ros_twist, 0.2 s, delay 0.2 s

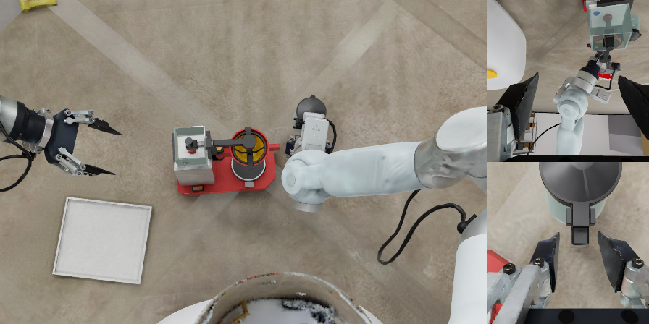R 498 -163 54, 49 -13 -86, -25 -97 1, 34. L 431 214 324, -19 -74 -64, 97 -25 0, 69. Camera 102 24 1435, 25 -3 -97, -11 -99 0

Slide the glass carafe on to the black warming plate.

right_twist: {linear: {x: 0.004, y: 0.000, z: 0.001}, angular: {x: 0.00, y: 0.00, z: 0.00}}
right_gripper: {position: 0.034}
left_twist: {linear: {x: 0.000, y: 0.000, z: 0.000}, angular: {x: 0.00, y: 0.00, z: 0.00}}
left_gripper: {position: 0.070}
